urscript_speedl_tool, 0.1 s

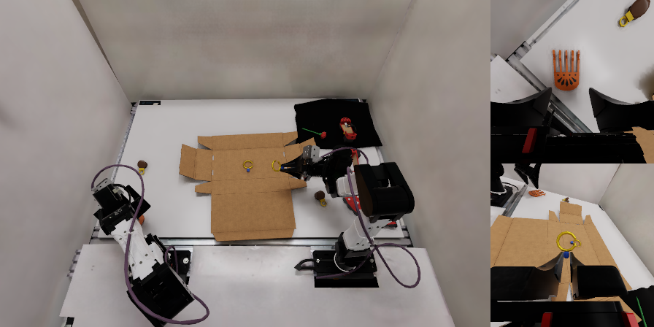R 125 810 505, -98 4 17, 16 -25 96, 10. L -426 878 353, -45 77 45, 66 -5 75, 86. Camera 946, -2 84 54, 100 2 0

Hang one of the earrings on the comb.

speedl(in_tool([0.000, 0.000, 0.000, 0.00, 0.00, 0.00]), a=5) # right
rq_move(255) # right
speedl(in_tool([-0.013, -0.016, 0.024, 0.11, -0.18, -0.03]), a=5) # left
rq_move(1) # left
